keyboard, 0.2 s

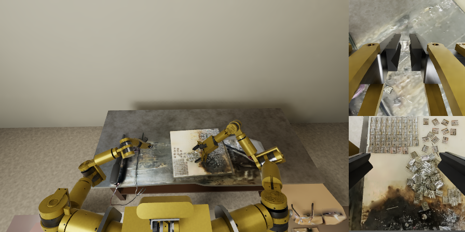R 154 1126 581, -53 85 -5, -9 0 100, 89. L -184 1180 705, 28 85 44, 85 0 -53, 12. Camera 1255, 1 76 65, 100 -1 0

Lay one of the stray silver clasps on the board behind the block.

R> z2 L> d54 r6 w5 i1 e2 l1 x12
